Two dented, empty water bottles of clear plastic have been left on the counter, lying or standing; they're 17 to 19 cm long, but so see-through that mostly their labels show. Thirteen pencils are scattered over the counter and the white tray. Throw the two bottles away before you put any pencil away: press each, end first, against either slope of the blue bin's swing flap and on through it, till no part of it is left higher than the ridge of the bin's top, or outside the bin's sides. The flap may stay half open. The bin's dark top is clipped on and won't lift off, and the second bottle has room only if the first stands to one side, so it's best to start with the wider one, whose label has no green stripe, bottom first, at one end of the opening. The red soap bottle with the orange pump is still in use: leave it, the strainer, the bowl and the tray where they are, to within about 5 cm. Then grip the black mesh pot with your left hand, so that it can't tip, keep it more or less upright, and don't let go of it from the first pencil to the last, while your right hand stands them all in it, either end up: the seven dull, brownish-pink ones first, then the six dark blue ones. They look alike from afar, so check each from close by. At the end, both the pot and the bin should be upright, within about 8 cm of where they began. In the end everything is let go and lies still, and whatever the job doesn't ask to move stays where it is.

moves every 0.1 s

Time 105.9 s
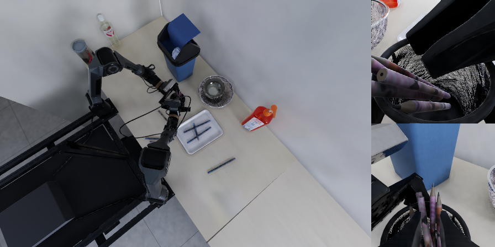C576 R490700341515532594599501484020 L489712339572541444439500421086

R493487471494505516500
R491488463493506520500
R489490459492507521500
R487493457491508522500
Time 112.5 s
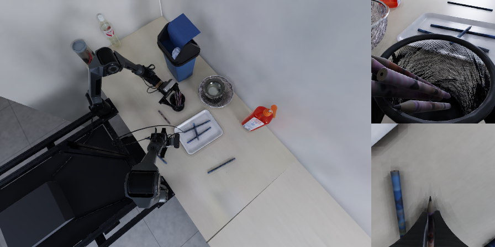C576 R470726276500600505497505400007 L489712339572541444439500421086

R504467518521485497494
R506465524523485496494
R507465526522484494494
R509465527522484493494
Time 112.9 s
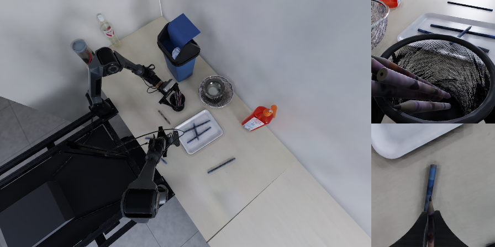C576 R471717281501597526514526404007 L489712339572541444439500421086

R510465528521484492494
R511465530521484490494
R511465531521485489494
R511464532521485488494
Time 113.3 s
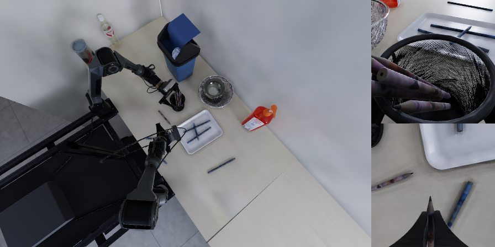C576 R473709289503589545534541415007 L489712339572541444439500421086

R512463533520485487494
R513463534520484486494
R513462536520485484494
R513459539520485483494
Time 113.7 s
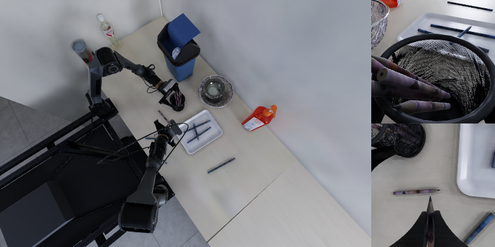C576 R476702297506580560554548431007 L489712339572541444439500421086

R513457541520487483494
R514457542519486482494
R515459542518487481494
R515461541517487480494
